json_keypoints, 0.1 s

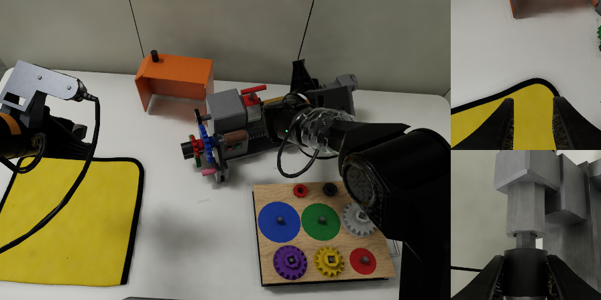R 518 -223 112, 74 -43 -52, -66 -28 -70, 26. L 302 212 246, 62 -18 -77, -31 -95 -2, 22. Camera 6 -54 708, 51 3 -86, 6 -100 0
{"right": {"points": [429.4, -170.9, 174.2, 532.8, -216.6, 128.0, 502.9, -229.1, 96.0]}, "left": {"points": [228.0, 234.2, 337.4, 295.5, 191.9, 245.2, 308.6, 232.2, 246.0]}}

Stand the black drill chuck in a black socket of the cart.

{"right": {"points": [411.9, -160.6, 208.1, 514.6, -184.5, 150.0, 502.8, -191.5, 135.4]}, "left": {"points": [228.1, 240.3, 326.6, 289.9, 201.7, 229.1, 301.1, 241.9, 229.2]}}
